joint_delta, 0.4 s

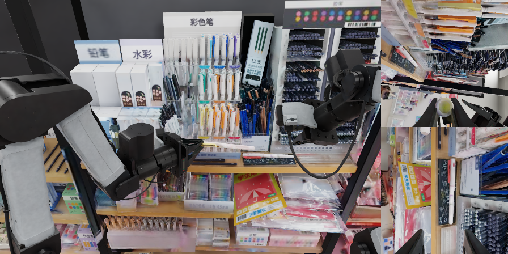R joints 5 69 54 -43 -18 -86, 296 -231 175, 47 35 -81, 86 2 51, 34. L joints -41 103 25 70 8 -94, 308 12 133, 65 -75 -13, 16 -4 99, 12. Camera -251 -6 570, 83 5 -56, 5 -100 -3

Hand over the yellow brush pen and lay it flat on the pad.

R500513495494474492501 L430590601504405490493
